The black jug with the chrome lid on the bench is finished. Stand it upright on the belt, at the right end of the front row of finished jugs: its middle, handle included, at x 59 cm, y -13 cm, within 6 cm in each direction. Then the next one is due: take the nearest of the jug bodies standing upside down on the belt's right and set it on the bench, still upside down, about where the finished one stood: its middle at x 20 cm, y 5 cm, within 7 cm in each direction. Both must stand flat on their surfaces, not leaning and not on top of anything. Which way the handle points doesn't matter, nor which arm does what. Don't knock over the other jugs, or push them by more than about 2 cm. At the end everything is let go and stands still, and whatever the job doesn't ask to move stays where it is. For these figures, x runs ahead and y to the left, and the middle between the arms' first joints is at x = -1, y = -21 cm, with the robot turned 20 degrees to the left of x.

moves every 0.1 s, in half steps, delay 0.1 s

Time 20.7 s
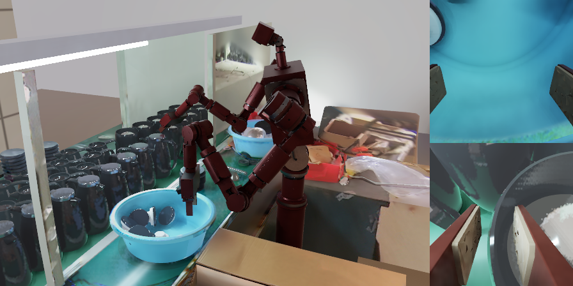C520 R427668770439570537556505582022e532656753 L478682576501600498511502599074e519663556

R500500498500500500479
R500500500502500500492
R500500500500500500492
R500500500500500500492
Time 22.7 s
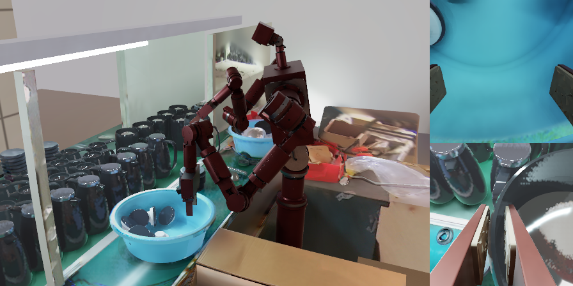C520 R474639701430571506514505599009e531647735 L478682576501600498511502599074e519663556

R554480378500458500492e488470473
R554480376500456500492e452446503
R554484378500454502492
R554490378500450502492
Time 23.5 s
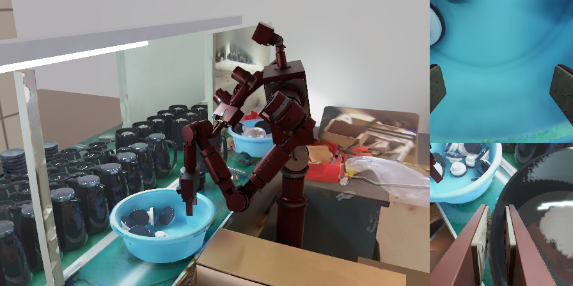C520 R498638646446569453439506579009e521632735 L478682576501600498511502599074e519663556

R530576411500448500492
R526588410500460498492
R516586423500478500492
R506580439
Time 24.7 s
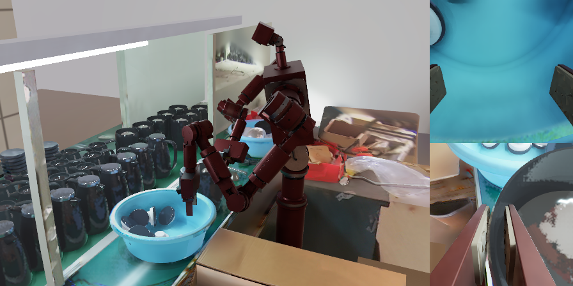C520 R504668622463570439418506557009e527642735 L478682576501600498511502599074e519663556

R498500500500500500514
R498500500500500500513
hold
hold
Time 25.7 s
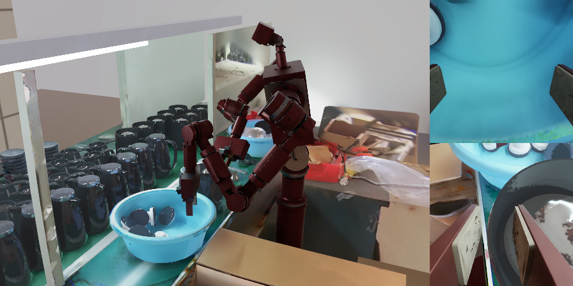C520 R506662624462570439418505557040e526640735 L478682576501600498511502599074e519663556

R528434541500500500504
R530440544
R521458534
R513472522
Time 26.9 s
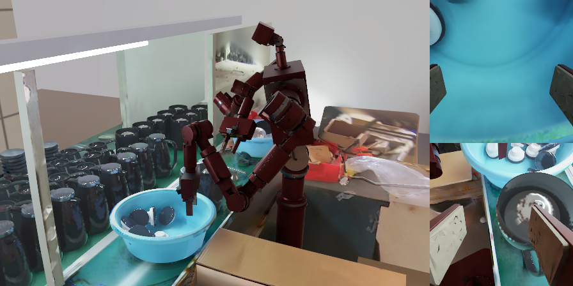C520 R512648634462570439418505557044e521635738 L478682576501600498511502599074e519663556

hold
hold
hold
hold
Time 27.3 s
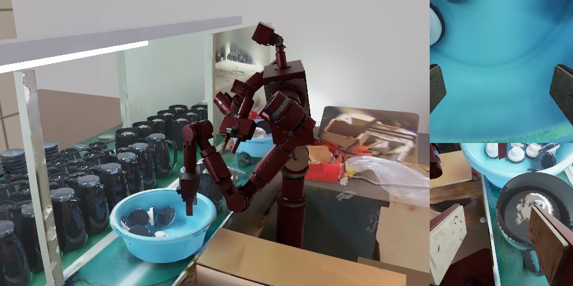C520 R512648634462570439418505557044e521635738 L478682576501600498511502599074e519663556

hold
hold
hold
hold
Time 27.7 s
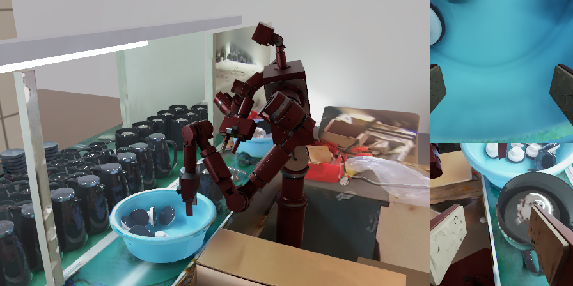C520 R512648634462570439418505557044e521635738 L478682576501600498511502599074e519663556

done
